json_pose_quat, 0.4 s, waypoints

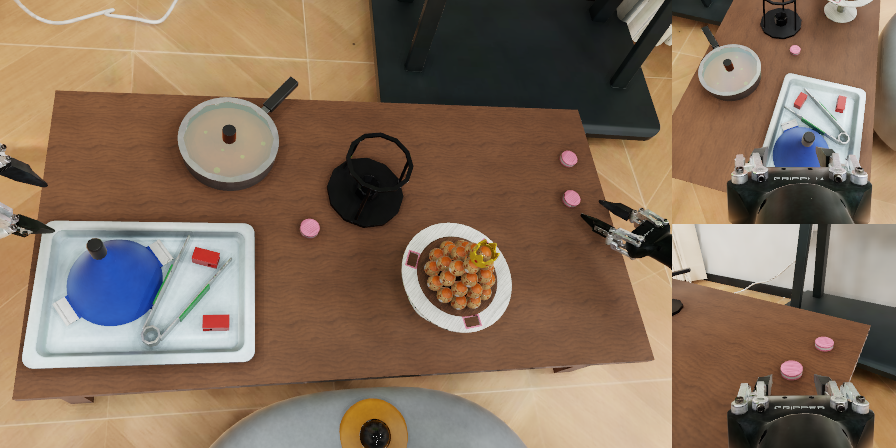R 534 -464 254, 76 44 -47, 50 -87 0, 51. L 464 400 440, 11 -48 -87, -97 -23 0, 60. Camera 158 198 1068, 39 -20 -90, -10 -98 18
{"right": {"position": [0.534, -0.464, 0.254], "rotation": [0.132, -0.830, -0.221, -0.496], "gripper": 0.051}, "left": {"position": [0.464, 0.400, 0.440], "rotation": [0.158, 0.757, -0.602, 0.201], "gripper": 0.060}}

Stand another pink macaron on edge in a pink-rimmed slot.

{"right": {"position": [0.568, -0.445, 0.234], "rotation": [0.127, -0.829, -0.216, -0.500], "gripper": 0.052}, "left": {"rotation": [0.158, 0.757, -0.601, 0.201]}}
